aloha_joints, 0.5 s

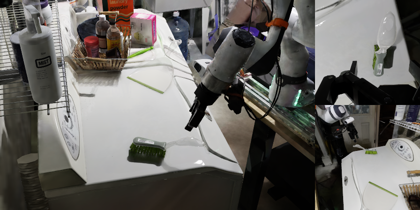R joints -1 8 17 -125 -35 139 85, 584 116 153, 27 -26 -92, 67 74 -1, 88. Camera 1131 873 920, -39 -69 -60, -87 49 0
[-0.012, 0.143, 0.304, -2.183, -0.616, 2.423, 1.481, 1.00]

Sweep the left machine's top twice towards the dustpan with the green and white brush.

[0.000, 0.245, 0.291, -2.203, -0.736, 2.529, 1.599, 1.00]
